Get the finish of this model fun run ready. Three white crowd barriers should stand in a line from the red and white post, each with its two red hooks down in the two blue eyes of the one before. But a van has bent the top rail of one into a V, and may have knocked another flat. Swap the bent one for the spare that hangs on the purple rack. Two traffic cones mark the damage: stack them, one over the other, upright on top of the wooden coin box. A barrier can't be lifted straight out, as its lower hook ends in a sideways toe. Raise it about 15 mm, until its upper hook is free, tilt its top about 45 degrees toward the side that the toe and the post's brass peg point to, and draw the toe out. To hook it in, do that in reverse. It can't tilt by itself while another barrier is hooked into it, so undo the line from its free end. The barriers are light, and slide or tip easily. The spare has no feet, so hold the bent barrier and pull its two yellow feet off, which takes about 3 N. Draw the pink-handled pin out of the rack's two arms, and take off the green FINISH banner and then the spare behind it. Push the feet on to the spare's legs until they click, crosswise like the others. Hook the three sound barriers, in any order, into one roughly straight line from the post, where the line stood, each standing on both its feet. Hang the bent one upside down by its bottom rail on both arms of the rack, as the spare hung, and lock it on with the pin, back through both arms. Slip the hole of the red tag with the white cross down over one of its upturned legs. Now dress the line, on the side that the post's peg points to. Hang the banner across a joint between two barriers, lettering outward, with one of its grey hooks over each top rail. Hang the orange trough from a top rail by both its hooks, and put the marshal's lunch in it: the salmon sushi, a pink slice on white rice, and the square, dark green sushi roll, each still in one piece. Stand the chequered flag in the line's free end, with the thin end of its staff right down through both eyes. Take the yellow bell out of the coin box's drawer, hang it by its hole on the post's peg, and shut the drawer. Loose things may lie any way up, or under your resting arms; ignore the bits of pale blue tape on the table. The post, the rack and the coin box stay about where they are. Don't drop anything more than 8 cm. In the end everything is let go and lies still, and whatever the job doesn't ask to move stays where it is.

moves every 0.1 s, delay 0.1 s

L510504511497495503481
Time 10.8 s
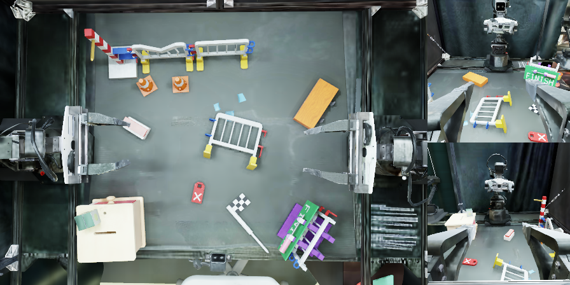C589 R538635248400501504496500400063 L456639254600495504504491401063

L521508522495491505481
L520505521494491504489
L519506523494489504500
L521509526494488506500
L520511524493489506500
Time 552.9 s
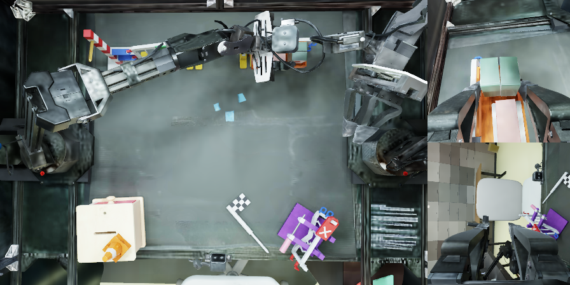C589 R552624249462532413504407464026 L548676309584554509504510401041

L502471500503500495490
L501473501502499496490
L502472500502499495490
L501472501503499495490
L502472501503500495490
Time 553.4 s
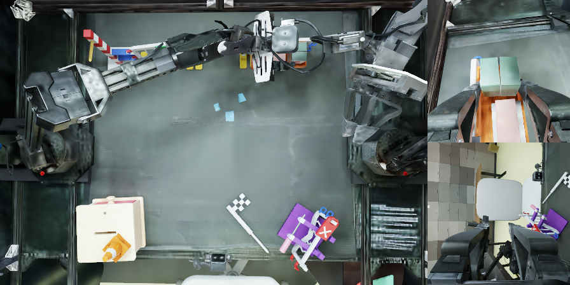C589 R552624249462532413504407464026 L548676309584554509504510401041

L502472500503500495490
L502472500503500495490
L502472500502500495490
L501473500502500496490
L501473501503499496490
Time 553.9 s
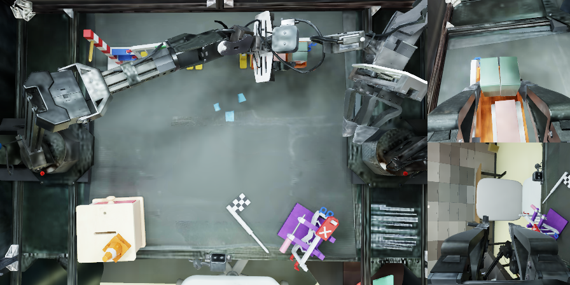C589 R552624249462532413504407464026 L548676309584554508503510401041

L501473501503499496490
L502472501503499495490
L502472500502500495490
L502471501502499495490
L502471500503500495490
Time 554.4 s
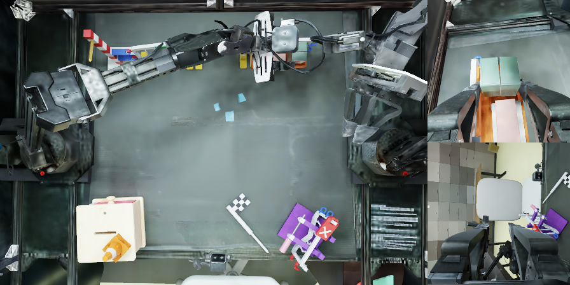C589 R552624249462532413504407464026 L548676309584554508504510401041

L502472501503500495490
L502470502503499495490
L502474500503499495490
L501476499503499495490
L501479498502500496490
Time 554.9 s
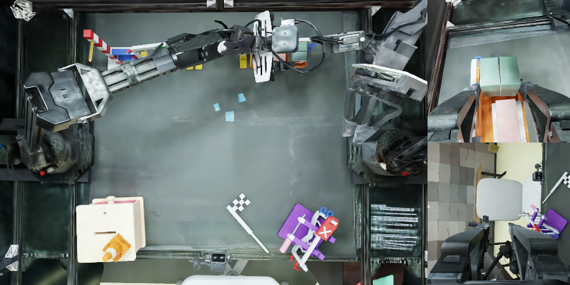C589 R552624249462532413504407464026 L548676310584554509504510401041

L502477498502500496490
L502476498502500496490
L502475500503500496516
L501478501503500496516
L502476501503500496513
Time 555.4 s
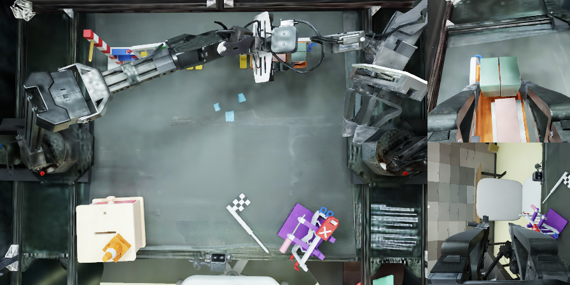C589 R552624249462532413504407464026 L548676309584554509504510401048

L502476500502499496500
L501477501502499496500
L502476500502500496500
L502476501502499496500
L502476500502499496500
L502475500502500495500
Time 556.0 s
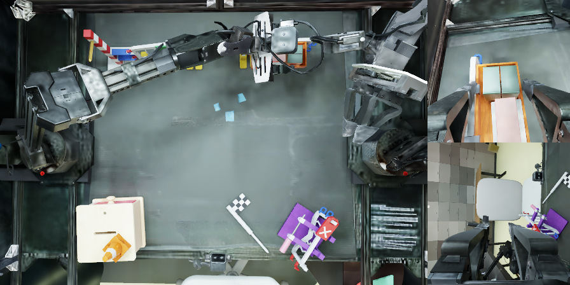C589 R552624249462532413504407464026 L547677309584554509504510401055

L502476501502500495500
L502475501502499496500
L501476503503499496500
L501476502503499496500
L502475500502499496500
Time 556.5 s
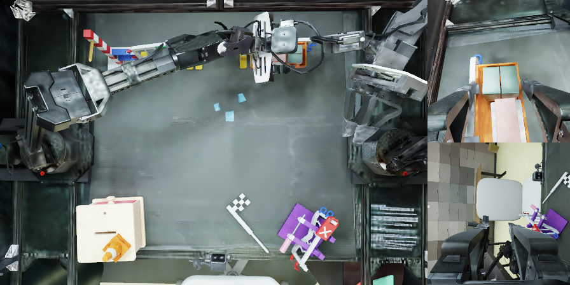C589 R552624249462532413504407464026 L548677309584554509504510401055

L502476500502500496500
L501476501502500496500
L501475501502499496500
L502475501503499496500
L502474501503500495500
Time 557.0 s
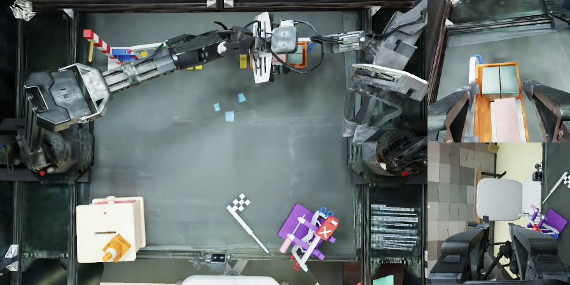C589 R552624249462532413504407464026 L548677309584554509504510401055

L502475501502500495500
L501475501502499496500
L501476501503499496500
L501476501503500496500
L501476500502500496500
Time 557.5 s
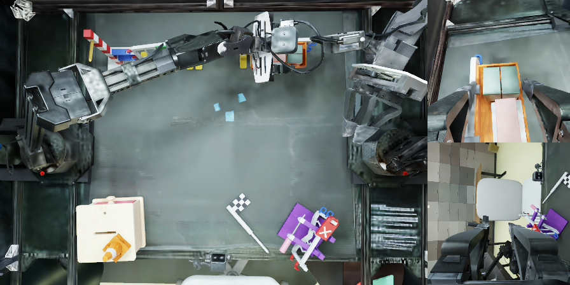C589 R552624249462532413504407464026 L548677310584554509504510401055

L502475500502500496500
L501476502503499496500
L501476502503499496500
L501476502502499496500
L501476501502499496500
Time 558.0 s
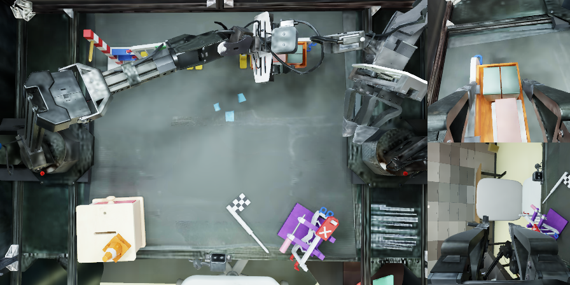C589 R552624249462532413504407464026 L548677310584554509504511401055

L502476500502499496500
R492512498505495501500 L488469501502499496500
R484523495510490502500 L475461500502499496500
R485520494509491501500 L478461501502499496500
R486519493509491501500 L475454507501499494500
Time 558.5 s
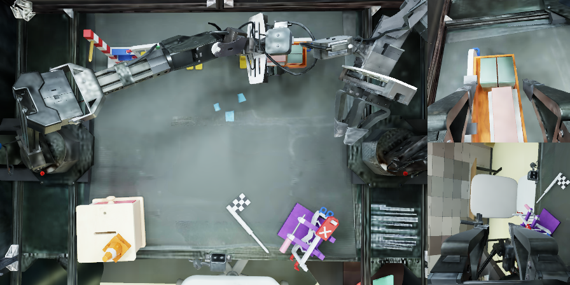C589 R549628249467537413507409459026 L543676309583555508504510401056

R486520493511490503500 L469453508499500494500
R486522492511489503500 L467452509498500494500
R487521491511489503500 L465452510498500492500
R487521492511489503500 L463454507497501491500
R487522492511489504500 L461456505496501490500
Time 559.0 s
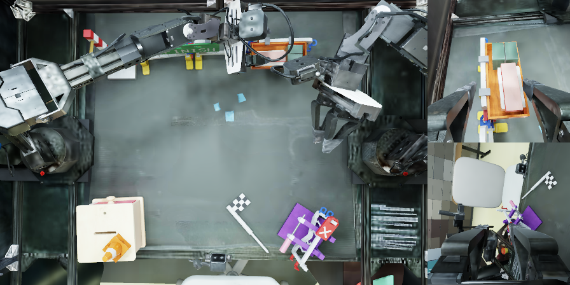C589 R544638246478548415516416448026 L530669312585553505503505400056

R492514494507492503500 L474461504497500492500
R492513494507492503500 L473467504498499490500
R491515493508491503500 L468472504499500487500
R489518491510489504500 L461471507498499484500
R492512494507492503500 L471473508499498488500
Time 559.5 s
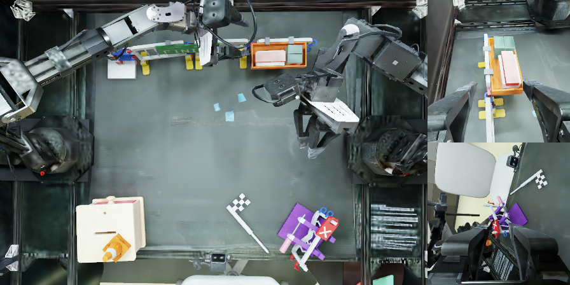C589 R540646243487557419526423442026 L516663315590543500501498400056

R492514493508490504500 L472476509500495488500
R490518492509488505500 L469478509501495486500
R491517491509488504500 L472478509501495486500
R490519489510487505500 L481480508501495491500
R488522489511485507500 L492481500501498495500
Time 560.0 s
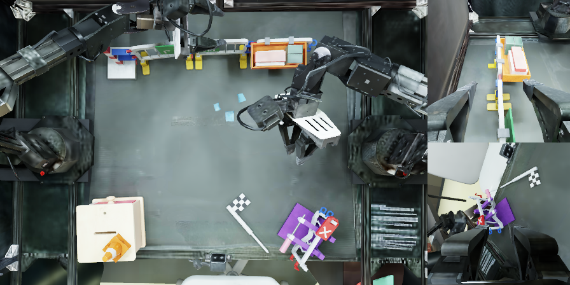C589 R536654239496566425539432439026 L503662321595530506507496400056

R487525486512482508500 L500484495502500497500
R487525485512481507500 L502487494502501497500
R488524486512481507500 L502487494502501498500
R488523486512481508500 L501487494
R488522486511481509500 L501487494502501498500
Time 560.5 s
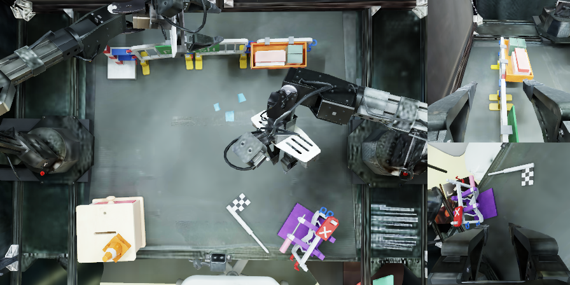C589 R532666233508577437562446442026 L502661321596528507509495401056

R488521485511481509500 L501488494
R488520485510481508500 L501487494
R488519484510480508500 L501487494502501498500
R489518484510480509500 L501487494502501499500
R488518484509480509500 L501488494
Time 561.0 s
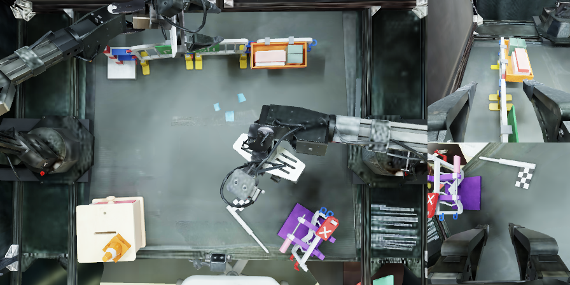C589 R528676227515587452582462457026 L502661321596528507509495401056

R488517484509480509500 L501488494502502498500
R489516483509481509500 L502486494502501498500
R489514482508480509500 L501486495502501498500
R489514482508480509500 L501487495
R488513482507480509500 L502487495
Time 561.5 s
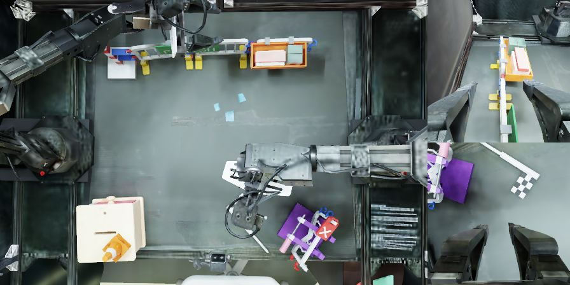C589 R524685219517593468595476480026 L502661321596528507509495401056

R489513480507479509500 L502487495
R489512480507479509500 L501486495502501498500
R489511480507480509500 L501486495502501498500
R490510478506479509500 L501486495502501498500
R490510478506479509500 L502487494
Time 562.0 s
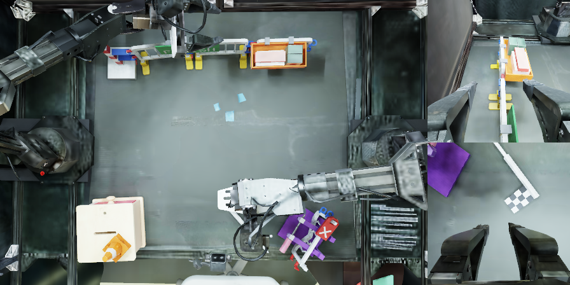C589 R521693211514597482599488509026 L502661321596528507509495401056

R490509476506479510500 L502487495
R491509475506479509500 L501486495502501498500
R491508475505479509500 L502486495502501498500
R492507474505479509500 L502487495
R492506475504481509500 L502487495
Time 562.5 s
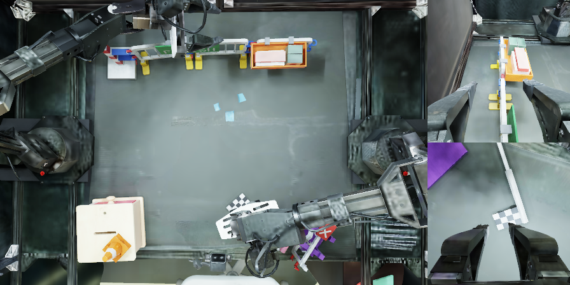C589 R518700201507600493592496539026 L502661321596528507509495401056

R493504478504483508500 L501486495502501498500
R494502482503486507500 L501486495502501498500
R495498488502491505500 L501486495502501498500
R496497490502493504500 L501486495
R496497491502493504500 L501486495502501498500
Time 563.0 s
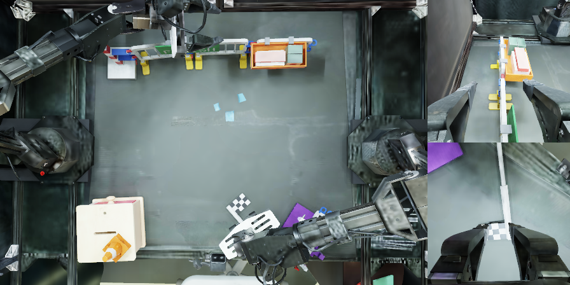C589 R518703194500600499582500557026 L502661321596528507509495401056

R496497489501492504500 L501486495502501498500
R495497488501492505500 L501486495
R496497489501493504500 L501486495502501498500
R496496491501495504500 L501486495502501498500
R497495494500497503500 L502487495
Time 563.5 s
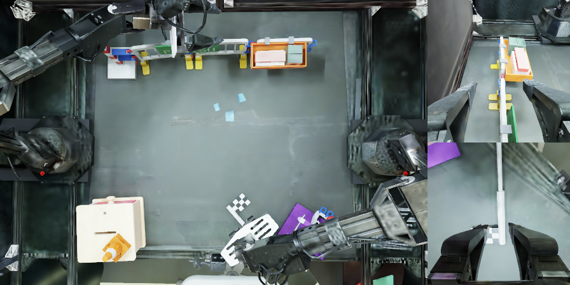C589 R517705190498600501576501564026 L502661321596528507509495400056

R497494496500498503500 L501491496
R497494499 L501494498
R499495500 L500495500
R499495501 L500496499
R500495501 L500495499
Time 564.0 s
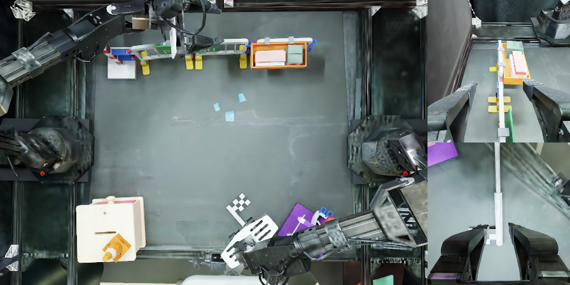C589 R517705190496600500575502566026 L502659320596527507508496400056

R500495501 L500495499
R500494500 L500496499
R500494501 L500495499
R500495501 L500496499
R500495501 L500497500
R500494501
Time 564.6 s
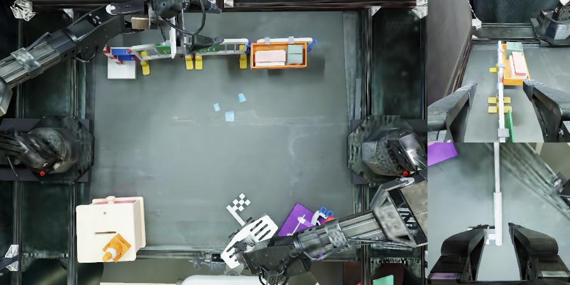C589 R517705189496600500575503566026 L502658320596526507508497400056

R500495501
R500495501
R500494501
R500494501
R500495501
R500494501
R500495500
R500495500
R500497499
R500498499
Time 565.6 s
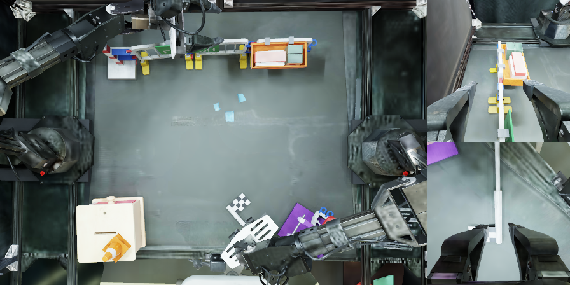C589 R517704190495600501575503566026 L502658320596526507508497400056

R500498499
R501498499
R501498499
R500498499
hold
R500498499
R500497499
R503512499501500499500
R506527499502499498500
R506526499
R505524499
R503525500
R502525500
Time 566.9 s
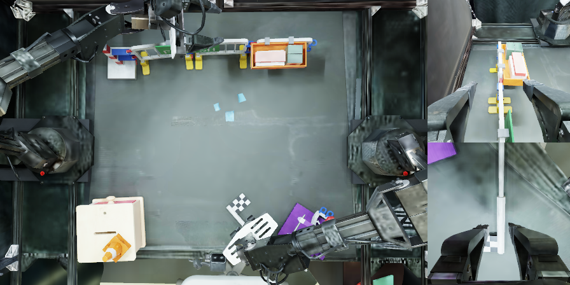C589 R518711190496600502574502567026 L502658320596526507508497400056

R502522500
R502515500
R502510500
R500503500500501499500
R497501499499501500500
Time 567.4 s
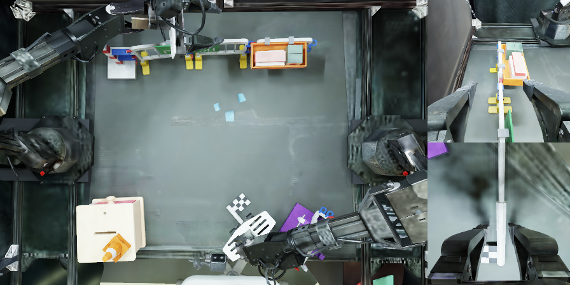C589 R518717190496600502574502567026 L502658320596526507508497400056

R497502500499501500474
R497502499500501500474
R498502500500501500488
R498502500500501500490
R498502500500500500490
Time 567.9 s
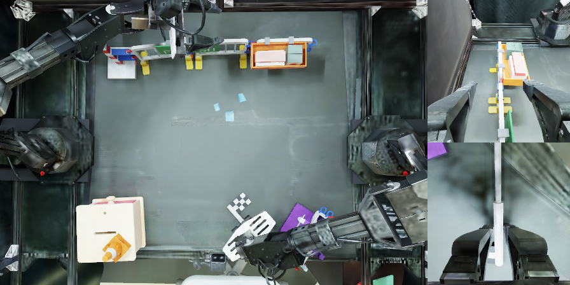C589 R518717190496600501575502567011 L502658320596526507508497400056

R498502500500500500490
R496487501500502500490
R495472503499503501490
R493468503499503502490
R495474512498511500490
R499482522497518497490
R499487529496523496490
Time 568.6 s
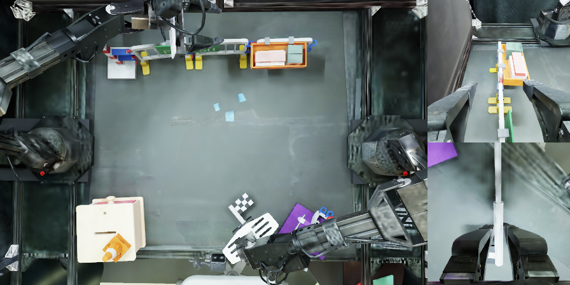C589 R518709191498600501579501562011 L502658320596526507508497400056

R500491531496524495490
R501493529496524495490
R502494527496523495490
R503493526496523495490
R504493526496523495490
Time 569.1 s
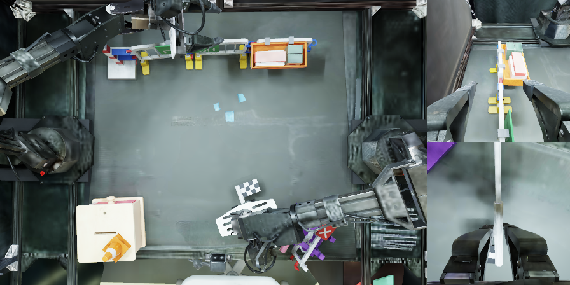C589 R517705204504600495595498532011 L502658320596526507508497400056

R504493525496523495490
R504493525496524495490
R505493524496524495490
R505493522496523495490
R506493522496523495490
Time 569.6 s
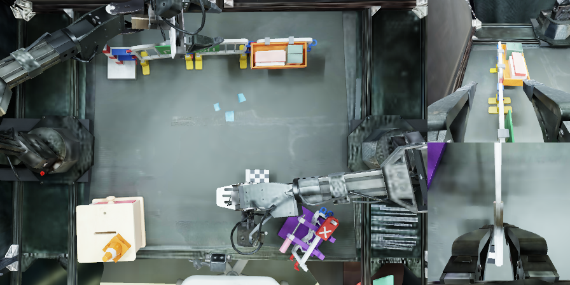C589 R519702214508599487600491498011 L502658320596526507508497400056

R505492522495523495490
R506492522495523495490
R506493522495523495490
R504495514497515497490
R503495511497514497490
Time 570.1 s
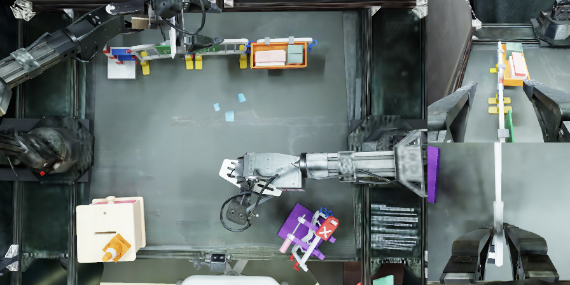C589 R521699224510597478593483467011 L502658320596526507508497400056

R504496511497514496490
R504495511496514496490
R502497510498510498490
R502497508498509498490
R502497507498510498490
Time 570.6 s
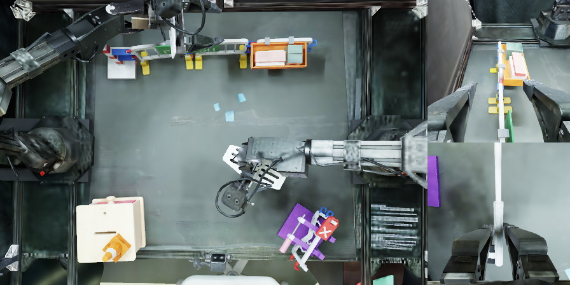C589 R522698228510596473586478453011 L502658320596526507508497400056

R503497508497511497490
R503497509497511497490
R502497509497510497490
R502498506498507498490
R501499504499504499490
